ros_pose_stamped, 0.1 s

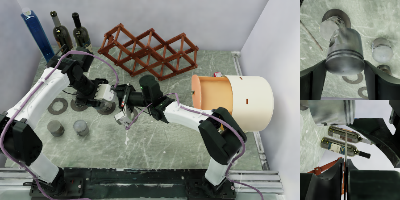R 344 94 206, 22 94 -28, -6 30 95, 2. L 313 179 186, 9 -35 -93, -96 22 -18, 58. Camera -150 -23 944, 52 -3 -85, 0 -100 4
right_pose: {position: {x: 0.3437, y: 0.0945, z: 0.2061}, orientation: {x: 0.042, y: 0.798, z: 0.592, w: 0.105}}
right_gripper: {position: 0.0022}
left_pose: {position: {x: 0.3129, y: 0.1787, z: 0.1859}, orientation: {x: 0.603, y: -0.777, z: 0.169, w: 0.071}}
left_gripper: {position: 0.0579}

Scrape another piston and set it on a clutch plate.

right_gripper: {position: 0.0000}
left_pose: {position: {x: 0.3159, y: 0.1769, z: 0.1857}, orientation: {x: 0.549, y: -0.815, z: 0.173, w: 0.063}}
left_gripper: {position: 0.0169}
